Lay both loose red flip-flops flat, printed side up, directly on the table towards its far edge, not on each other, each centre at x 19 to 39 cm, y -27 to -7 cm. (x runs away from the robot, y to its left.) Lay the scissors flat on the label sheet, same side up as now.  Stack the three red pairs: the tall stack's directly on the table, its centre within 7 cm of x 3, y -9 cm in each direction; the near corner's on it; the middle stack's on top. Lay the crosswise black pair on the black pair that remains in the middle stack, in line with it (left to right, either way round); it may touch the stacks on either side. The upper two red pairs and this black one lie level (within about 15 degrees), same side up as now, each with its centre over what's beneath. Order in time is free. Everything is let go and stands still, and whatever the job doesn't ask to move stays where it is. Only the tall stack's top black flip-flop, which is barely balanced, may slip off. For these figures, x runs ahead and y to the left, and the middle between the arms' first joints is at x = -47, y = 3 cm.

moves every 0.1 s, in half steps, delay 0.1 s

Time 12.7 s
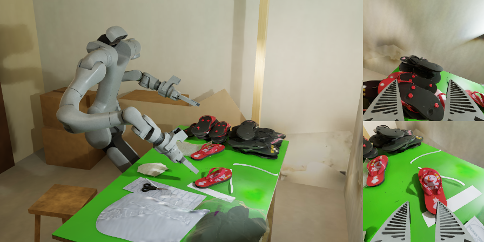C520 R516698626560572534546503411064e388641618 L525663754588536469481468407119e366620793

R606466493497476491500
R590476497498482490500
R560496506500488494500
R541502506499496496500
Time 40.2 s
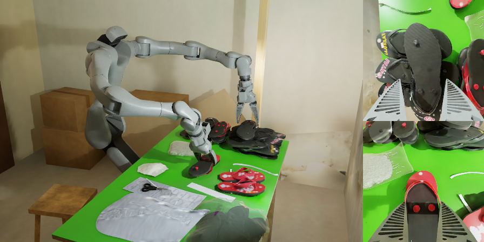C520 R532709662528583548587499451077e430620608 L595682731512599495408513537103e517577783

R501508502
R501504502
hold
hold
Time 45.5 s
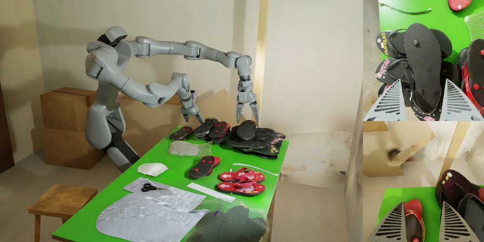C520 R521702785526581553591498458089e460633673 L595682731512599495408513537103e517577783

R453506460498502501500
R440508445
R435512445e479524435
R442512447e483514436
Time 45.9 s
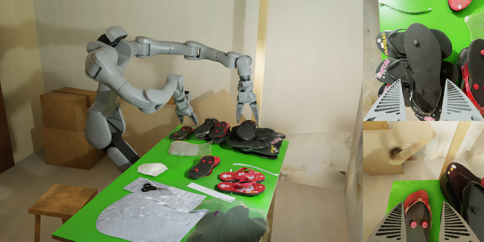C520 R511702779526581552591498458089e456637667 L595682731512599495408513537103e517577783

R474522463
R491540480
R497542492
R501536496e502496487
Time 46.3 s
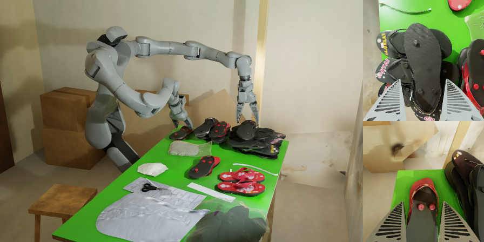C520 R505707773526581552591498458089e454639659 L595682731512599495408513537103e517577783

R503524497e507490489
R512508493
R509504495
R505504496
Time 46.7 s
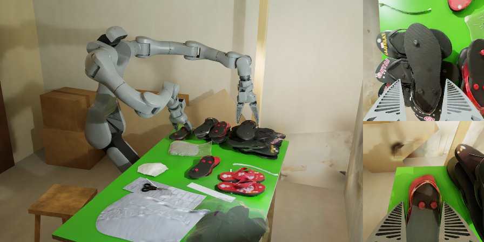C520 R505712773526581552591498458089e454639657 L595682731512599495408513537103e517577783

R505502496
R503502497
R503500497
R503500497
R503500497
R505500496
R503500497
R503500497
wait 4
R502500499500502500460
R502500499500502500460
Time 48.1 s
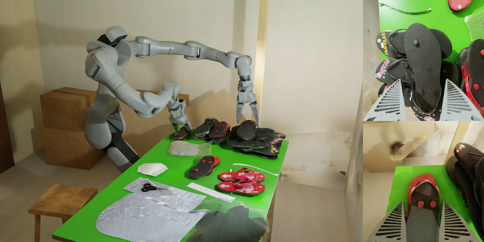C520 R505712772526582552591498458080e454639657 L595682731512599495408513537103e517577783

R500500500500500500460
R498500501500500500460
R498500501500500500460
R500500500500500500460
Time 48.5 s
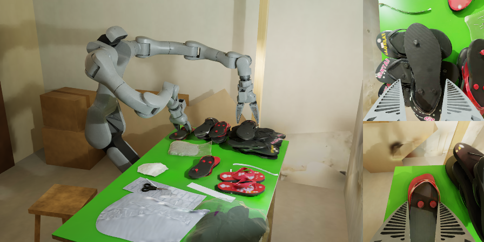C520 R505712772526581552590498457067e454639657 L595682731512599495408513537103e517577783

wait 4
R497484499
R497466497
R491432493
R489406487
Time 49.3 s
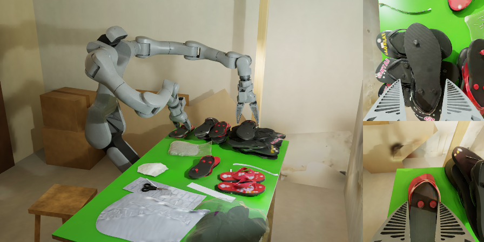C520 R505707772526581552590498457067e455638657 L595682731512599495408513537103e517577783

R484408463e526462467
R480420439e525454440
R489436400
R485454378
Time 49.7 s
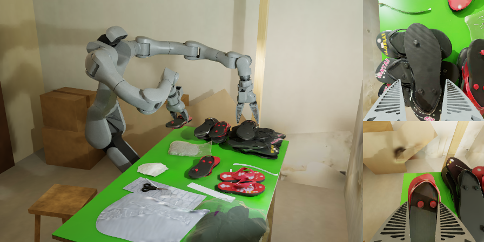C520 R500689764525581552591499458067e457632649 L595682731512599495408513537103e517577783

R486474362
R492480360e452448369
R521494358e441438373
R549498361501502496490
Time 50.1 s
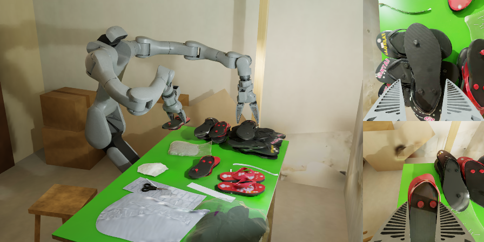C520 R499683735525581553591499458067e448624624 L595682731512599495408513537103e517577783

R556506367
R554512369
R561510371501502497490
R565508370502504495490
